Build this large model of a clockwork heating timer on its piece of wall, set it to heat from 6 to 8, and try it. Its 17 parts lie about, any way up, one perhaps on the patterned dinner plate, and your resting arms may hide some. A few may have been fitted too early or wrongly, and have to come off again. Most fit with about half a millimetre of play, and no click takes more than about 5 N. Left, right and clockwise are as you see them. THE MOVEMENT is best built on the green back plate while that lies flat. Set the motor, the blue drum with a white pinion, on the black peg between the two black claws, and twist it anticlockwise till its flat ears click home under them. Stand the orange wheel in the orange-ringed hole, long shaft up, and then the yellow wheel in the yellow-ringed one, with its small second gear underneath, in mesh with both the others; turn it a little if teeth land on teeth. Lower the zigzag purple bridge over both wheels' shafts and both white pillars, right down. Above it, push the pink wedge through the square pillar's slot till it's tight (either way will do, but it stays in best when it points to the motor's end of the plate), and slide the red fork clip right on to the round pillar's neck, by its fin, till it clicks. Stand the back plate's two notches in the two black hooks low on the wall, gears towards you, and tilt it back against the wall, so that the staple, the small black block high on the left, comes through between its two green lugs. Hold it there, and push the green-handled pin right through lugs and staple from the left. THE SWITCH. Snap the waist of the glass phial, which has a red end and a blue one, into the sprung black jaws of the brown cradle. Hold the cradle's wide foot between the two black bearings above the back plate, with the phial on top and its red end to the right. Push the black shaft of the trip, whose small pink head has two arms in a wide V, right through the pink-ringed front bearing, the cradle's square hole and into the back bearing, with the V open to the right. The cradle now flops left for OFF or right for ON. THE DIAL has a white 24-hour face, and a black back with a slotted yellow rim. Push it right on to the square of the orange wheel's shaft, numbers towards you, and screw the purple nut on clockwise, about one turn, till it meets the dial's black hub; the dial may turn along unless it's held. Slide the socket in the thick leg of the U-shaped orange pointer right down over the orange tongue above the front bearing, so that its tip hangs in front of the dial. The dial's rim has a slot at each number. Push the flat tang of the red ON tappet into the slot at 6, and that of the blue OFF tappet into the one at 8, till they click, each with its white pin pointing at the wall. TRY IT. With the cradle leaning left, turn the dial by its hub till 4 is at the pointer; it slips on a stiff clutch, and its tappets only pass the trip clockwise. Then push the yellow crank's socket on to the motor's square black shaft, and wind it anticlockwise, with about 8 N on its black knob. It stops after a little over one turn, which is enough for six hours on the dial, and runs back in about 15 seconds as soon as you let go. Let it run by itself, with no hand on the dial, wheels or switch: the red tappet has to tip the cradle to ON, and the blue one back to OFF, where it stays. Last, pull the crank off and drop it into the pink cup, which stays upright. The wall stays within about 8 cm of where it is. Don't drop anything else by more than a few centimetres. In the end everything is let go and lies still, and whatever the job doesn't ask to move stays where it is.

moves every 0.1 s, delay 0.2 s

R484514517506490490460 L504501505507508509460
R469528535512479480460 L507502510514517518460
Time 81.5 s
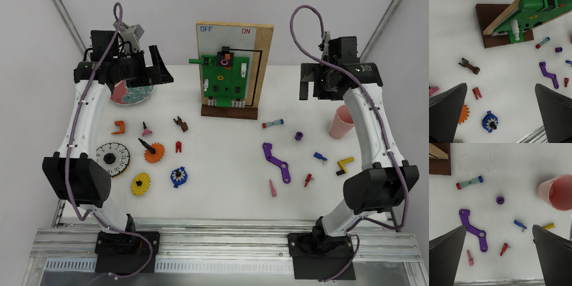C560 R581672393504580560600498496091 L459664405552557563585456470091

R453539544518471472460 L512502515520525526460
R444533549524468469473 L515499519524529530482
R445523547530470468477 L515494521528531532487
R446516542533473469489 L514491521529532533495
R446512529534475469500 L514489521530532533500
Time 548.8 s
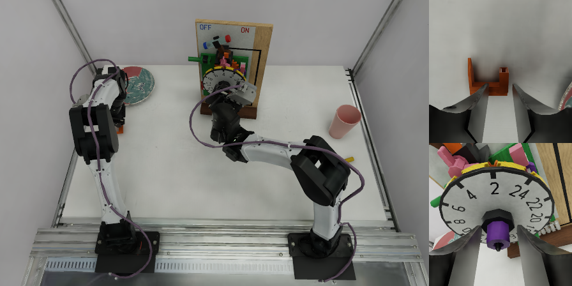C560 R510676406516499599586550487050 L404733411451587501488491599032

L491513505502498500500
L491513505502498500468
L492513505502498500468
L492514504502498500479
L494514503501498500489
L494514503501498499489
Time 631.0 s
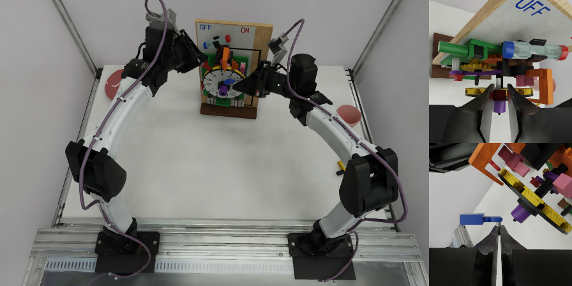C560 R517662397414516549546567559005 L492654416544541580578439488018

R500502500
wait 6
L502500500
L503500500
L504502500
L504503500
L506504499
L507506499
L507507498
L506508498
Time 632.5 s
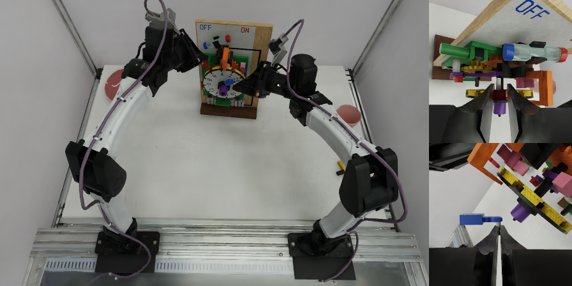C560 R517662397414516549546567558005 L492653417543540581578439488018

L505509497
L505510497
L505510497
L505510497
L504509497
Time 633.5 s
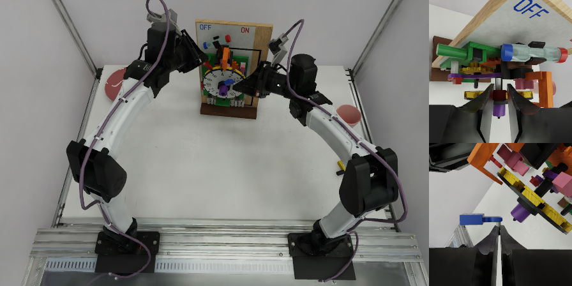C560 R517662397414516549546567558005 L493654417543539581578439488018

L502505497
L501505498
L501505498
L501504498
L501504498
L501504498
L501504498
L501504498
L501504498
L501504498
L501504498
L501504498
L501504498
L501501499
L501499498
L500496499
L500494499
L500494498
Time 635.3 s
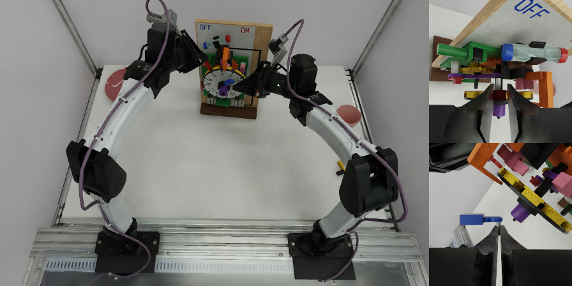C560 R517662397414516549546567558005 L493654417543540581578439489018

L500492501
L499493501
L498493500
L498493500
L498493500
L499493500
L499494500
L499493500
L499494500
L499494500
L499494500
L499494500
L499494500
L499494500
L499494500
L499494500
L499494500
L499494500
L499495500
L499495500
L499495500
L499495500
L499496500
L499496500
L499496500
L499496500
L499497500
L499497500
L499498501
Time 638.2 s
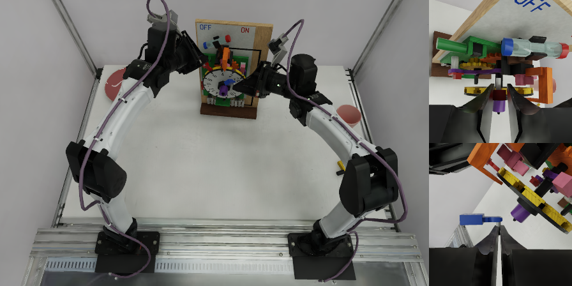C560 R517662397414516549546567558005 L493654415543541580578439489018

hold
L499501504
L499503507
L498503507
L498502507
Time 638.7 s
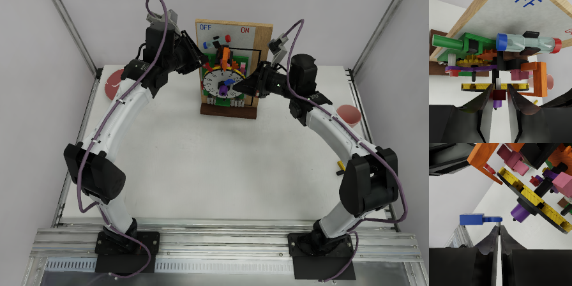C560 R517662397414516549546567558005 L493652414545541579578438487018

L498501507
L500501506
L500501506
L500503505
L500504505
L500504505
L499504505
L500504505
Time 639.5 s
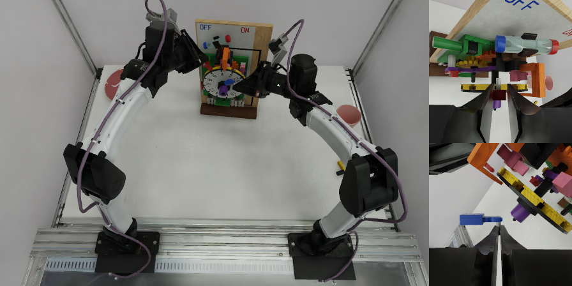C560 R517662397414516549546567558005 L493652414545540580578438487018

L501504504
L501502503
hold
L500498500
L501498500
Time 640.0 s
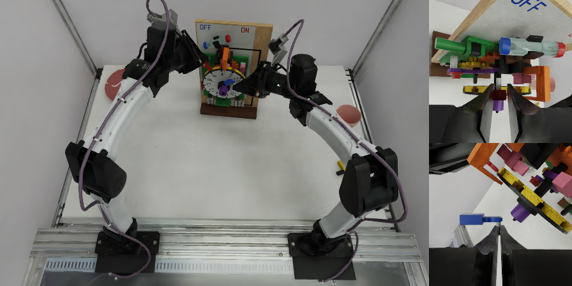C560 R517662397414516549546567558005 L493653415544541580578439489018

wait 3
L499500500501500501490
L498501501501499501490
L498501501
L498502501
L498502500
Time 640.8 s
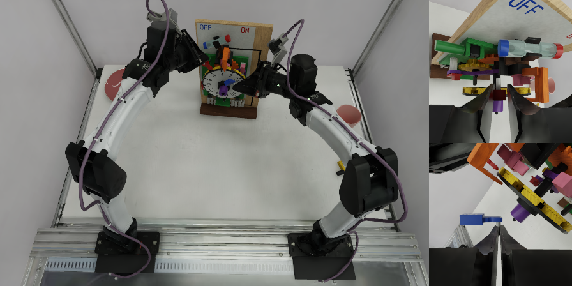C560 R517662397414516549546567558005 L493652416544540581578439488018

L498503499
L499503499
L499503499
L499503499
L499503499
L499503498
L500503498
L500503499
L499502499
hold
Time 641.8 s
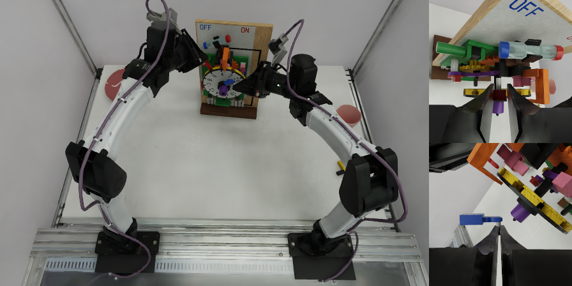C560 R517662397414516549546567558005 L493653416543540581579439488018

hold
hold
L500498499
L500498499
L501499499
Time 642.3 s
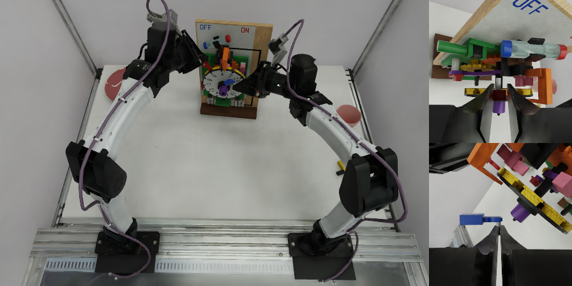C560 R517662397414516549546567558005 L493654416543541581579440489018

L501501498
L501502499
L501502499500501499490
L501499499
L501499498
L502499498
L502499498
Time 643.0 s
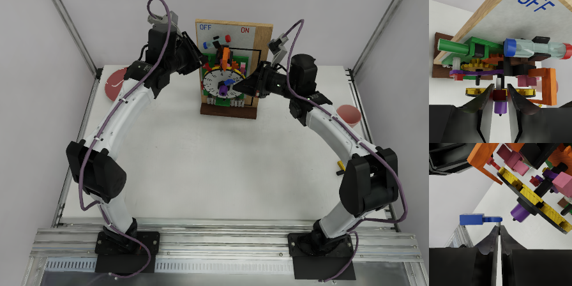C560 R517662397414516549546567558005 L493655416543541581579440489018

L501498498
L501498498
L501499498
L501499499
hold
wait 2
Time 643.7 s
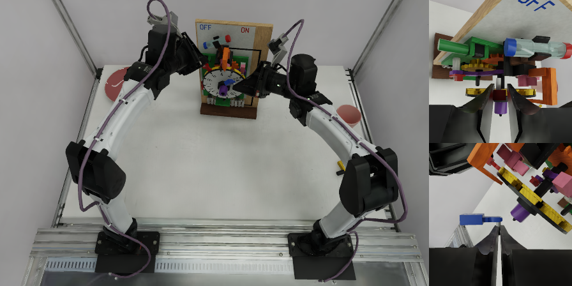C560 R517662397414516549546567558005 L493655416543541581579439488018

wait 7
L501500499
L503502498
L503504498500499499490
L504505498
L505506498499499499490
L506507498
L507509497
